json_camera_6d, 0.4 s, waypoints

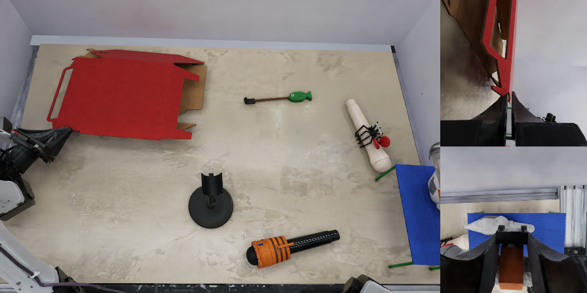R 507 97 666, 65 33 69, -3 91 -41, 37. L -397 -41 864, 49 -76 43, 3 -47 -88, 3. Camera 862, 3 -41 -91
{"right": {"position": [0.507, 0.097, 0.666], "rotation": [0.759, -0.244, -0.604, -0.031, 0.913, -0.407], "gripper": 0.037}, "left": {"position": [-0.397, -0.041, 0.864], "rotation": [-0.871, -0.443, 0.211, 0.029, -0.475, -0.880], "gripper": 0.003}}

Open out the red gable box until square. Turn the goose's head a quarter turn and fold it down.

{"right": {"position": [0.510, 0.102, 0.669], "rotation": [0.740, -0.284, -0.610, -0.021, 0.897, -0.442], "gripper": 0.020}, "left": {"position": [-0.397, -0.041, 0.864], "rotation": [-0.871, -0.443, 0.211, 0.029, -0.475, -0.880], "gripper": 0.000}}
